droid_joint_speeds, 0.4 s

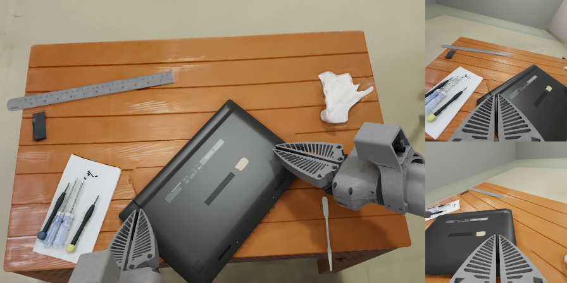R joints -36 -18 -14 -101 5 -53 45, 607 -11 57, 48 68 -56, 74 -65 -16, 3. L joints 72 5 -10 -143 -39 68 23, 505 235 66, 79 -5 -61, 8 -98 19, 3. Camera 397 142 675, 36 -5 -93, -7 -100 3

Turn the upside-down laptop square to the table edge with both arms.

[0.54, -0.05, -0.18, 0.76, 0.01, 0.19, 0.30, 0.97, 0.20, -0.19, 0.31, -0.13, 0.08, -0.25, 0.58, 0.97]
